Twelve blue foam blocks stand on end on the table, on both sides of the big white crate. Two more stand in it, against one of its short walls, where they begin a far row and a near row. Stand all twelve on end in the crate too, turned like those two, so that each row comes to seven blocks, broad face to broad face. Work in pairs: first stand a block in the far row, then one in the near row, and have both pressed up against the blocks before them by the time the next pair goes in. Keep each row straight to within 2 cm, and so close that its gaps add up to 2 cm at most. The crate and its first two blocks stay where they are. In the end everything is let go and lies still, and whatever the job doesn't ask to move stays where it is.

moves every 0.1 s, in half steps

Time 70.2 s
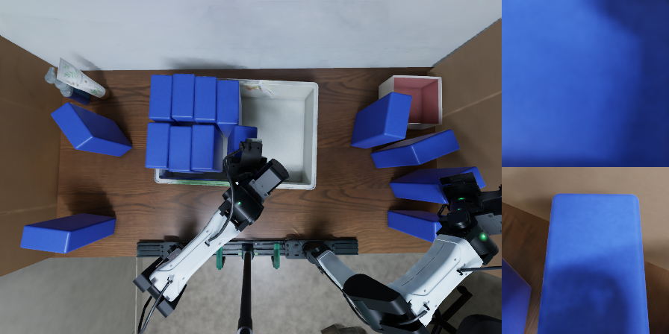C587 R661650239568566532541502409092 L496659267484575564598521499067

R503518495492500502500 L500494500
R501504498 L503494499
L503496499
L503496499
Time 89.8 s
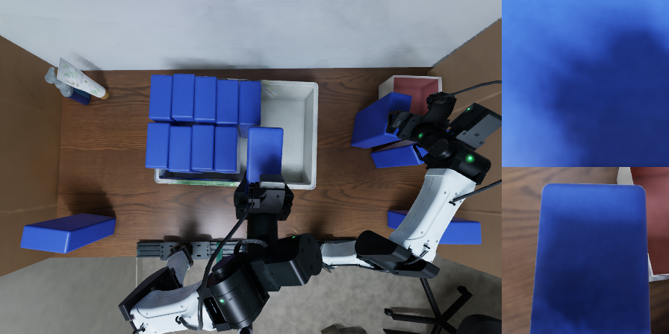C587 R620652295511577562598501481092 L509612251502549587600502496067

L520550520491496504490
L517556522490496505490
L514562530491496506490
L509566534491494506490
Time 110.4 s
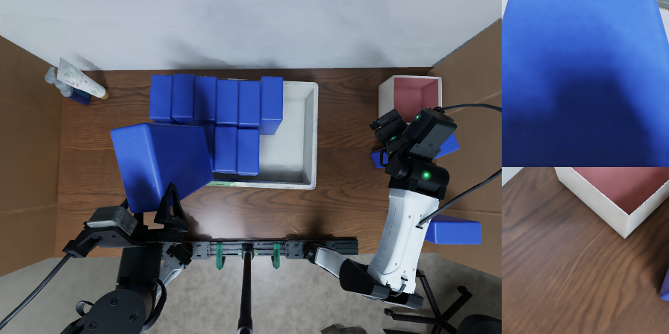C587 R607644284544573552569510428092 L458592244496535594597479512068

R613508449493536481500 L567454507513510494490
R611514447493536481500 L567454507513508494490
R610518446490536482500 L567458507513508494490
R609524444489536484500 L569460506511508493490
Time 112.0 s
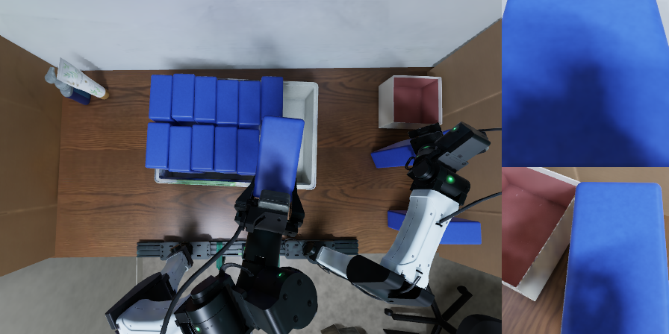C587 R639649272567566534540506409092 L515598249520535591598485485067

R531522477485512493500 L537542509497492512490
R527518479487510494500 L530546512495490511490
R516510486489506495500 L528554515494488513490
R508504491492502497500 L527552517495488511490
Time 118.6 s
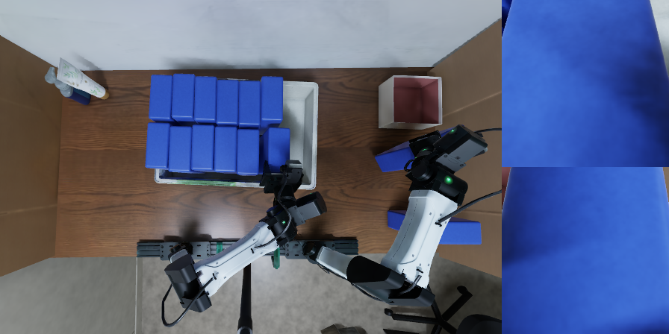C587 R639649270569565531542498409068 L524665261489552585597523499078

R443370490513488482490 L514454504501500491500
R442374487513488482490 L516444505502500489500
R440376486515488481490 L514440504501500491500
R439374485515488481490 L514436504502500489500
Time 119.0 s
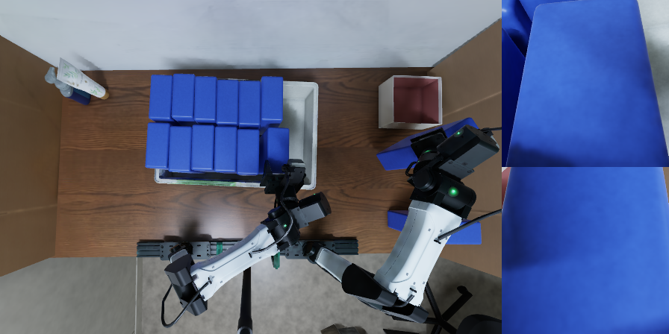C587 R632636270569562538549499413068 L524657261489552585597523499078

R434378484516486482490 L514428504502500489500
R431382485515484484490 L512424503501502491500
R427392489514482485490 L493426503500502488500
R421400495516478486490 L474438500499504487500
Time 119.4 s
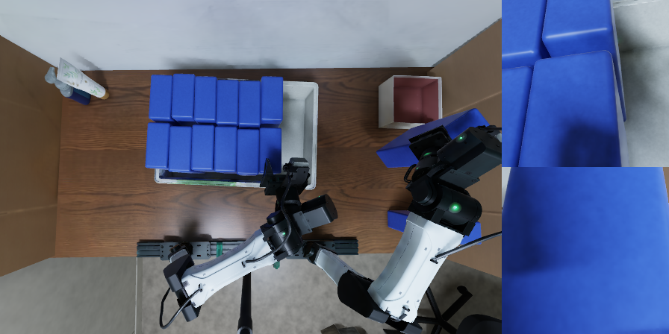C587 R623626270568558546556500417068 L523647261490551586598522499078

R415412503515476488490 L451456495493504489511
R411422505513472491490 L438468489489504491511
R408430510512470496490 L435492487485504493510
R405436511513468499490 L438510486483504494505
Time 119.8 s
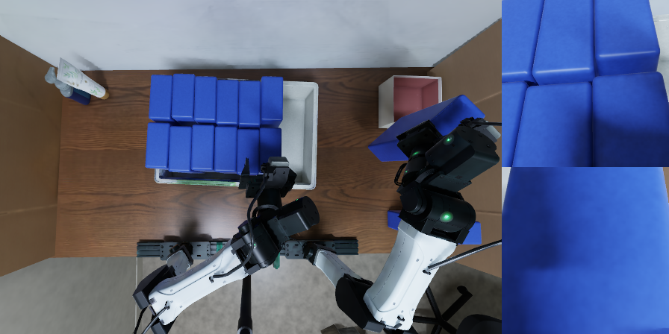C587 R609619275561555557568500427068 L509636260491552585599516500092

R403442514513466499490 L440520486482506495500
R402446516513466501490 L441520484482506495500
R403452514512464500490 L440520483483506494500
R402454516512464503490 L440522483483506494500
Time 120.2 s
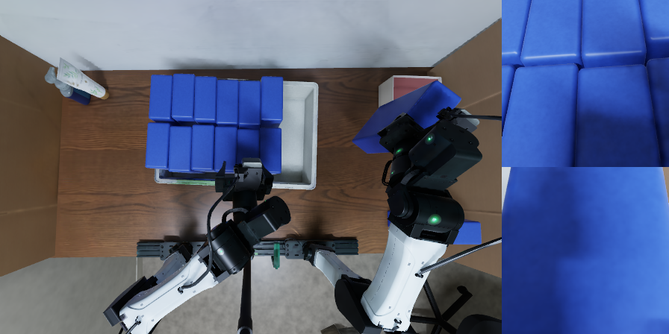C587 R596617280549555568580503440068 L495636258491556582599515500092

R402460516511464502490 L441524484483506494500
R401460518510462504490 L443524485484506492500
R402470521510462504490 L444526484484506492500
R402476523507462504490 L446526485484508492500
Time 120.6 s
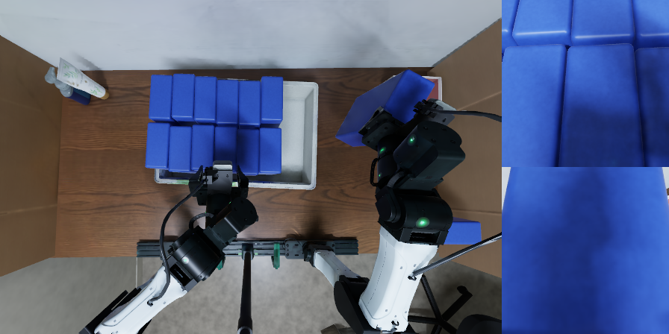C587 R582614284534555576589506455068 L480636255491560579599513501092

R402488528504464505490 L448526486484508492500
R401492532504464505490 L448526486484508492500
R403500533503464507490 L450528485485508490500
R405502534503464507490 L450528485486508491500
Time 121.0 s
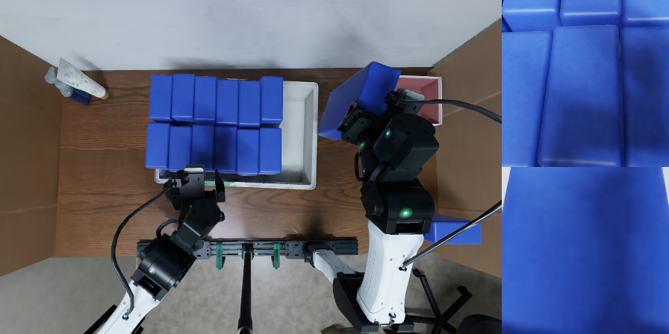C587 R569617290519557580595508471068 L465637252491563577599510503092

R409508532503464507490 L451528483486508491500
R409512532503464507490 L453528484486508491500
R418528529501466506490 L453528484489506491500
R425550528495470504490 L453528484489506491500
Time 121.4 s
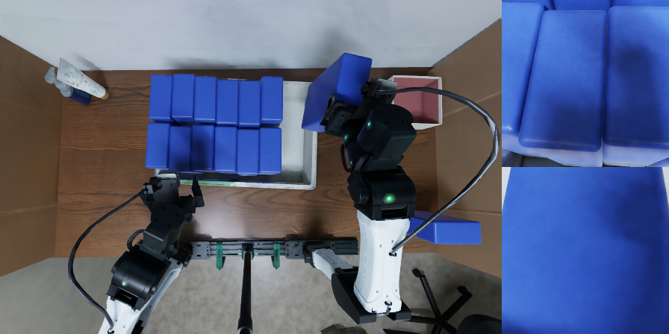C587 R558619296505555583598512486068 L451638248490565575599508507092

R445576524490474505490 L454528487489506491500
R457592523485476505490 L454526487490508489500
R468596517485480505490 L456528487490508489500
R474594512488484504490 L458528488492508490500
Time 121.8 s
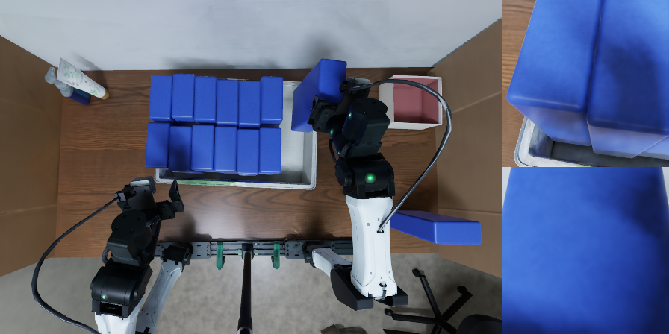C587 R552633301496560580599513495068 L437640244486566574599506513092

R479592508490488505490 L466526490495510490500
R482588505490490505490 L475526494495510490500
R487564501492492505490 L498520503495514490500
R491558499492494505490 L506516509495514490500
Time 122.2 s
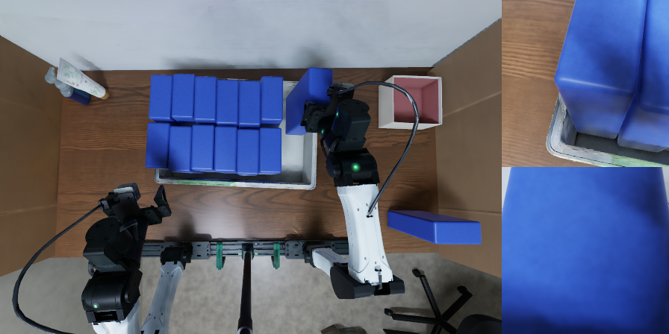C587 R551644303492563577599515498068 L429642240484566573599506516092

R494550498495494504490 L508516510496512488500
R494550498495496504490 L506516509496510488500
R493544496495496504490 L511514512498510489500
R494540494495496504490 L515512514496510491500
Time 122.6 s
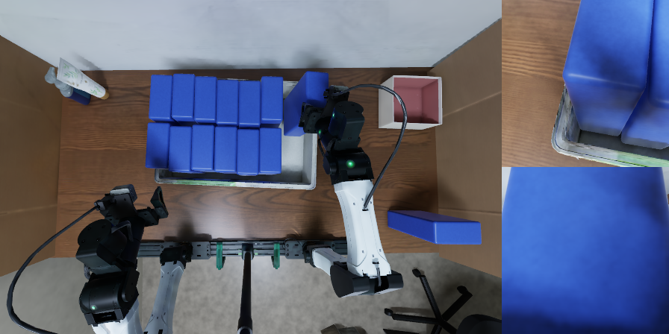C587 R550651303491564576599516499068 L427642239485567573599505515092

R494532494495496504490 L516512515496510491500
R494530494495496504490 L515512514496508491500
R494530494 L515512514498508489500
R494528494 L515512514498508489500
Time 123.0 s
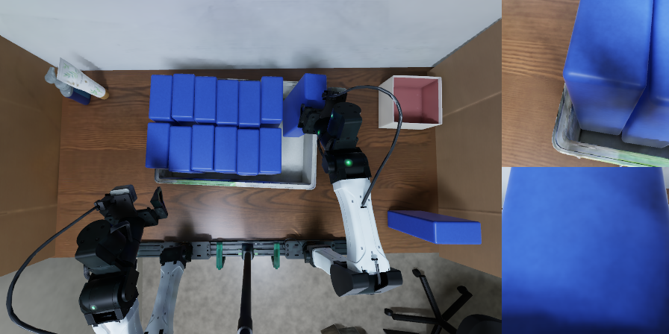C587 R550654304489565575599517499068 L426643239486567573599505514092

R494528494 L516512515498508489500
R493528493 L518510516496508491500
R493526493 L514508511496506491500
R494522491 L510508511497504493500
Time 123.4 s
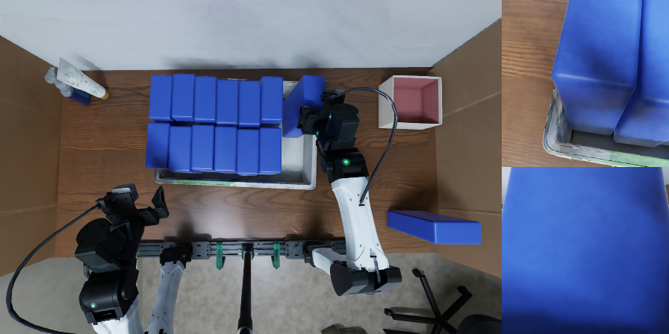C587 R550657304489565575599517499068 L428643240489567573599503512092

R493516493 L506504506
R494512494
R494510494
R493512493
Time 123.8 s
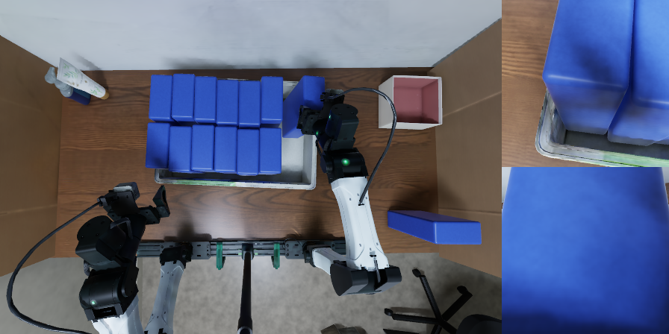C587 R550657304489565575599517499068 L429644241492568573599501510092

R494510494
R494508494
R494502494
R496498495
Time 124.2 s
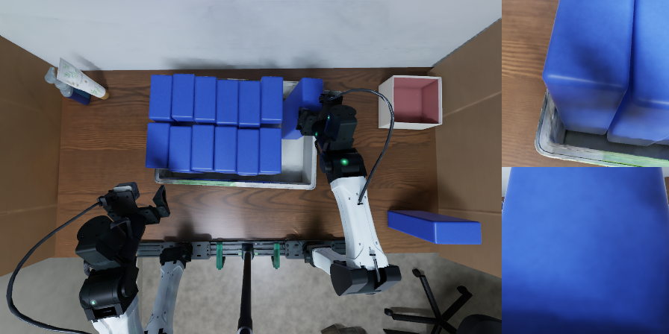C587 R550659303488566574598518500068 L429644241492568573599501510092

R497496498
R498492499
R498492499
R498492499
R498492499
R498492499
R500494500
R501494498
R501494498
R501494498
R501494498
R500494500
R500494500
R500494500
R501494498
R500494500
hold
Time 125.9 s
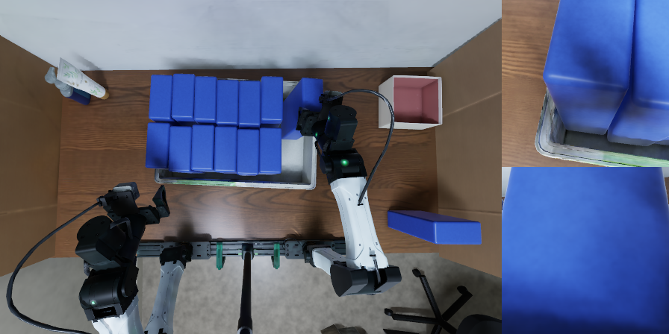C587 R550659303488566574598518500068 L429644241492568573599501511092

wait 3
R490502505
R479504508502500501490
R469510511
R459520512
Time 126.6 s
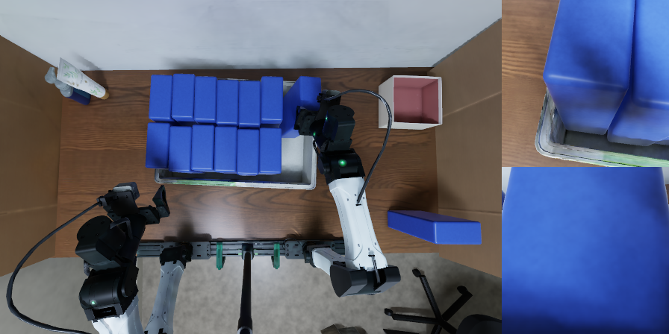C587 R547658304487564576598519502068 L429644241492568573599501511092

R467532507
R477544507494504501490
R482550505493504503490
R485554502492502502490
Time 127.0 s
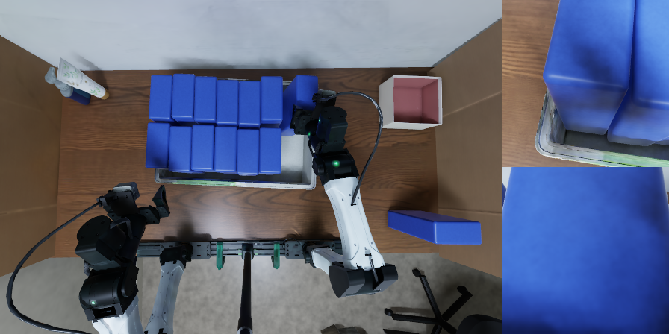C587 R545658304488562578598518500068 L429644241492568573599501511092

R489550502492500502490
R493546500490500501490
R493542500490500501490
R492540502490500501490
R492540502490500501490
R492540502490500501490
R492540502490498501490
R492540502490498501490
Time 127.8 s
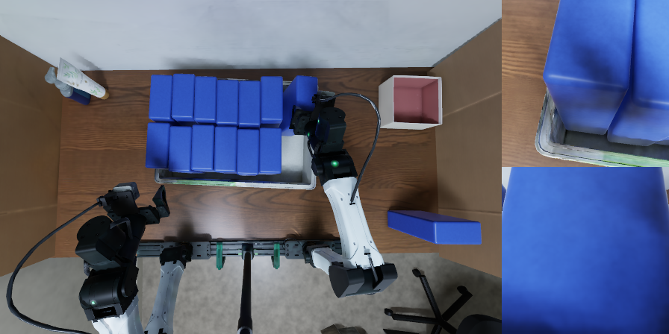C587 R545659304489562578598518500068 L429644241492568573599501511092

R492538502492500502490
R493532500492498502490
R492516497496498502514
R494502498499498502510
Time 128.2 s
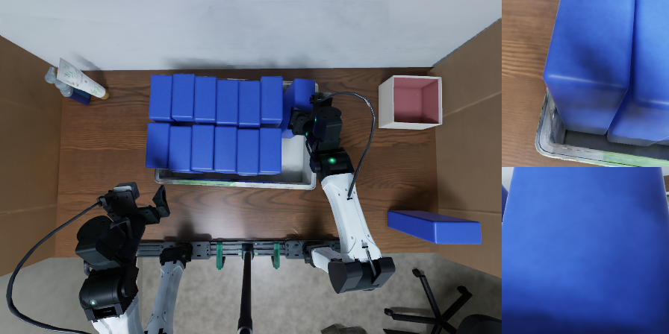C587 R545664305489565575598518499071 L429644241492568573599501511092

R494496498500498500506
R503492499
R507480500
R509468501
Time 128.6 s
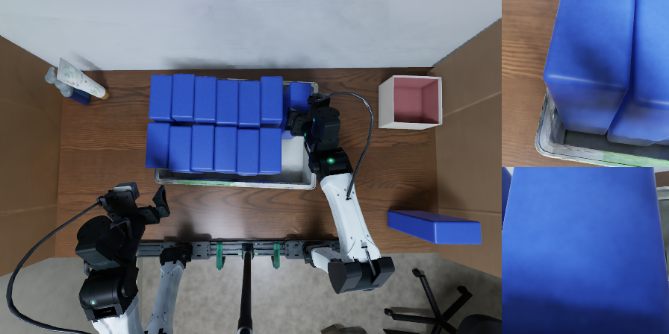C587 R543664304487566574598519500078 L429644241492568573599501511092

R507446504
R506426509507502500500
R507418511508502498500
R508418510508502498500
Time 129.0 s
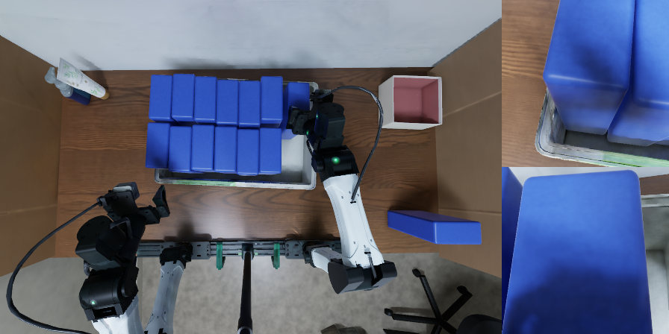C587 R543657303487567573598520500078 L429644241492568573599501511092

R510406506508504498500
R512398503508506498500
R531400491509512496500
R551410480509516494500
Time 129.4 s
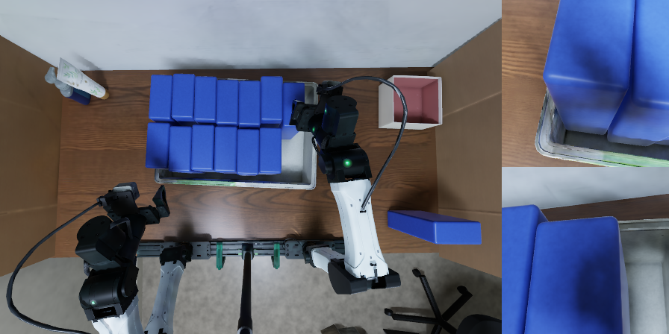C587 R543645302487567573598520499078 L429644241492568573599501511092

R571432462504522493511
R586426455510526492511
R600422447514530492510
R602434439510532492505
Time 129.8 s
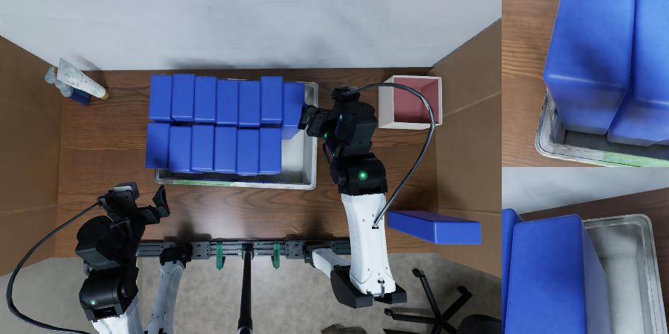C587 R552638296494566575598519491091 L429644241492568573599501511092

R600462436503530492500
R601482438498532492500
R600492436496532491500
R598490434499532490500
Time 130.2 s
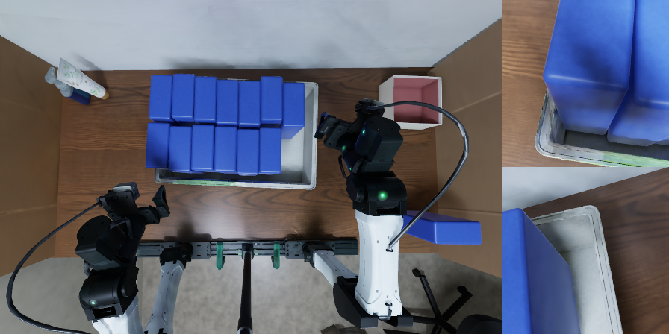C587 R564637288504567574596518479092 L429644241492568573599501511092

R598488432499532490500
R597488429499534490500
R596492431499534490500
R594494430498534492500
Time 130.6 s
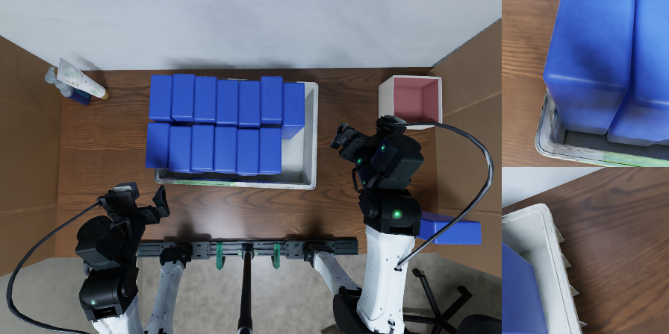C587 R576636279515568572593516466092 L429644241492568573599501511092

R594498427498536492500
R593498428498534492500
R591498427496536491500
R590498425496536491500
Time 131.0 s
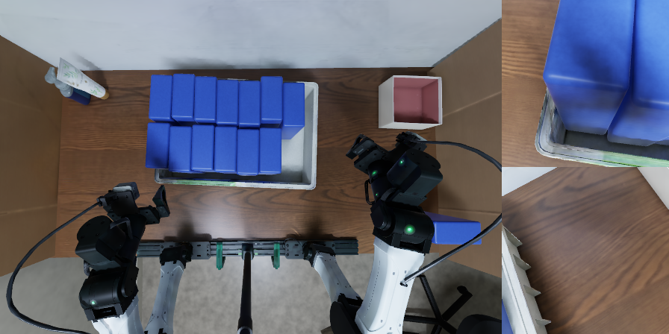C587 R588637270527569568587514452092 L429644241492568573599501511092

R588500425496536491500
R588500421496536491500
R588502421496536491500
R585504421495536490500
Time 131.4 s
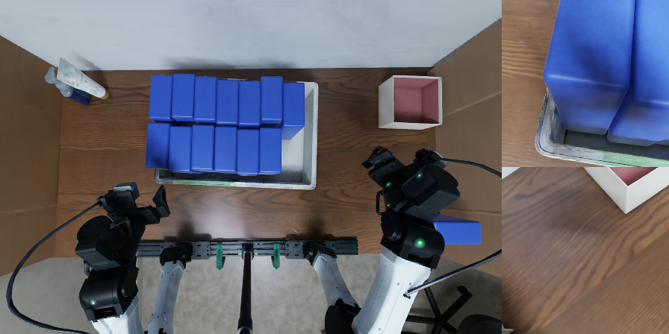C587 R598638262536569563579513440092 L429644241492568573599501511092

R584504420495538490500
R582504419495538490500
R582504419495538490500
R580502418494538491500
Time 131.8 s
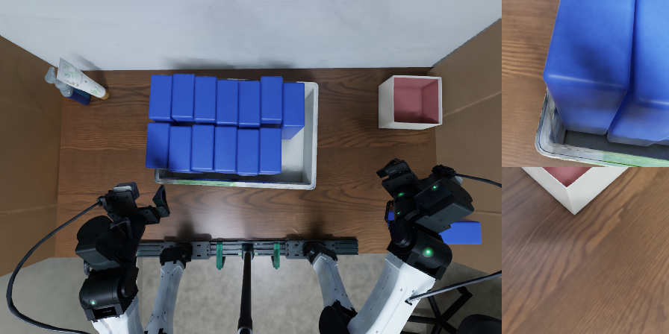C587 R611640251549569553567510426092 L429644241492568573599501511092

R580502418495538492500
R579504417496538491500
R575504415495538490500
R575504415495538490500
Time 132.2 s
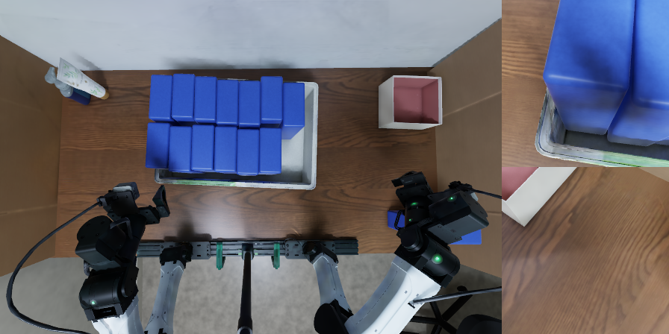C587 R621642242557569544555508417092 L429644241492568573599501511092

R574502417494538491500
R572504416494538491500
R572506416494538491500
R571512415491538492500
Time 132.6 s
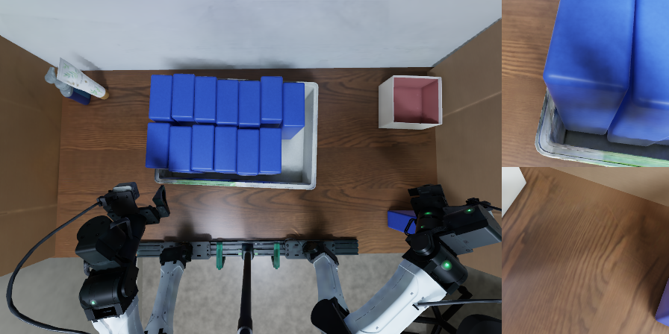C587 R632643232565568534540507409092 L429644241492568573599501511092

R569514413490538494500
R571520415489538495500
R571524415488536497500
R565526416489536498500
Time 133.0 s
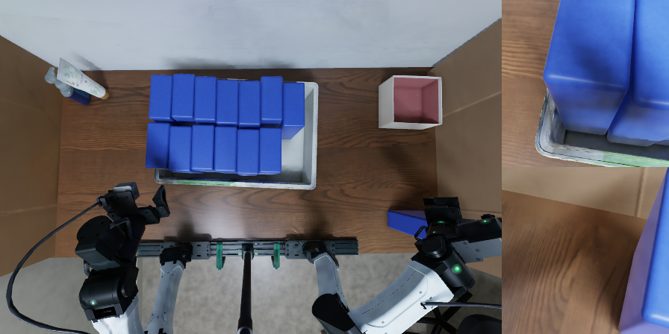C587 R643646221572567520522505403092 L429644241492568573599501511092

R558524423489532498500
R548520431489528498500
R540518437489526498500
R529514447491520499500
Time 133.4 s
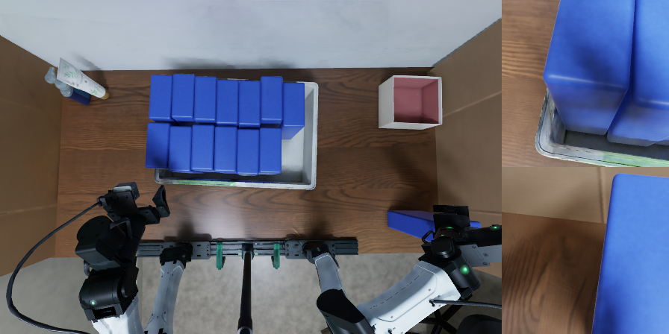C587 R650648214573567512513504401092 L429644241492568573599501511092

R526514452491520499500
R524512454491518499500
R523514456491518499500
R521512456491516499500
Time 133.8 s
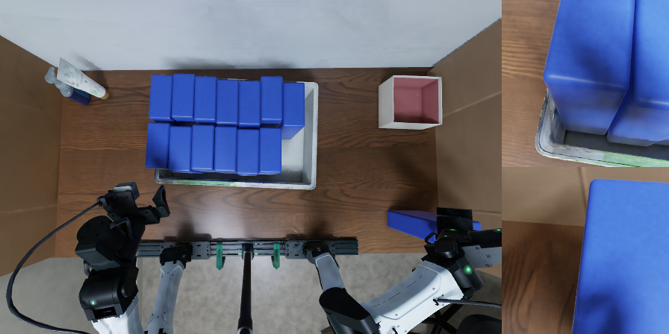C587 R653649211574567508508503400092 L429644241492568573599501511093

R517510459491516499500
R516510460491514499500
R517512459491516499500
R516512460493514500500
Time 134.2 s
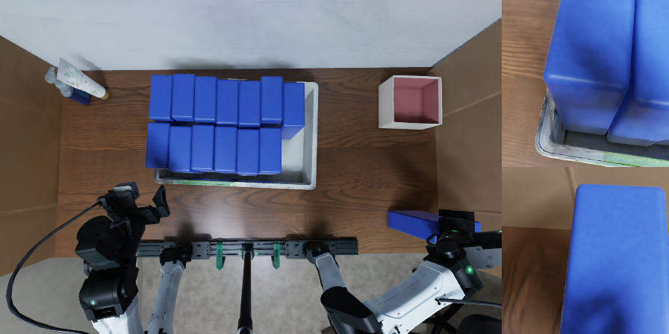C587 R655650209574567505504502400092 L429644241492568573599501511093

R511510464493512500500
R508508469493512500500
R505506473493510500500
R505506473493510500500
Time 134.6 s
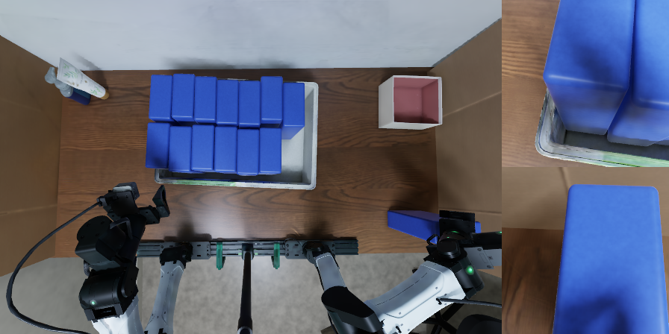C587 R655650208574567504503502400092 L429644241492568573599501511093

R505506473493510500500
R505506477494508498500
R503504483496506500500
R501502491
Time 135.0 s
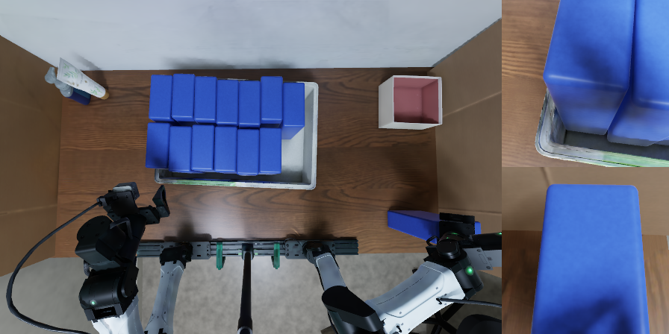C587 R656651206574567500499500400092 L429644241492568573599501511093

R500498496
hold
hold
hold
R504508500
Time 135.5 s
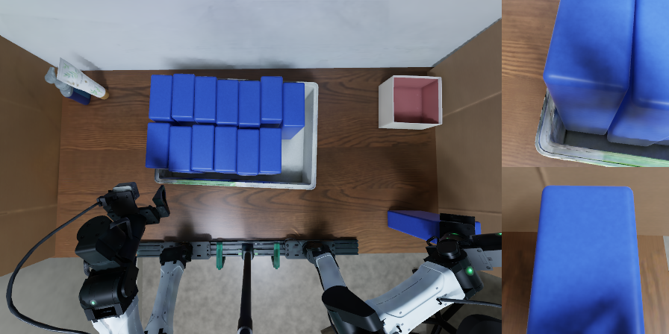C587 R656651205575567499499499400092 L429644241492568573599501511093

R506518502
R511540502
R511558502
R509570501
